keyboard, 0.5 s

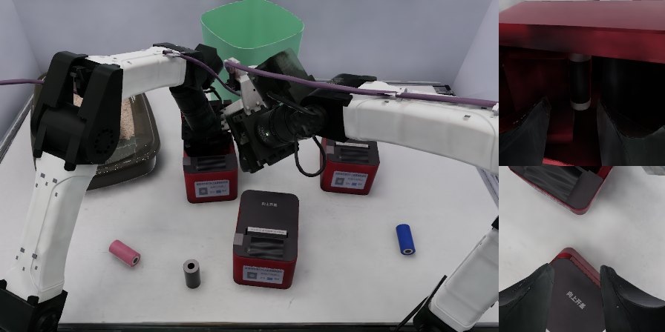R 22 527 529, -42 73 54, 79 1 61, 42. L -87 653 661, 31 95 5, 11 2 -99, 38. Camera 699, 2 72 69, 100 -2 0

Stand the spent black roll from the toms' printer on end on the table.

L> d2 r6 w4 i1 l1
